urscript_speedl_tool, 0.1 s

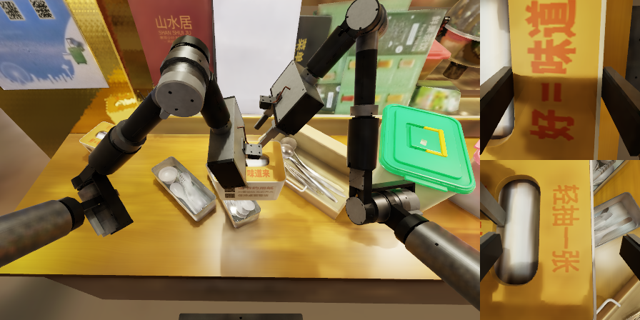R 46 381 401, -53 84 -8, 1 10 100, 70. L 9 422 313, 25 96 9, 0 9 -100, 45. Base. Head 0 50. Camera 734, 0 77 64, 100 0 0

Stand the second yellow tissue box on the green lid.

speedl(in_tool([0.000, 0.000, 0.000, 0.00, 0.00, 0.00]), a=5) # right
rq_move(37) # right
speedl(in_tool([0.076, 0.011, -0.046, 0.00, 0.07, -0.02]), a=5) # left
rq_move(255) # left
set_base([0.000, 0.000, 0.00])
set_head([0.00, 0.00])
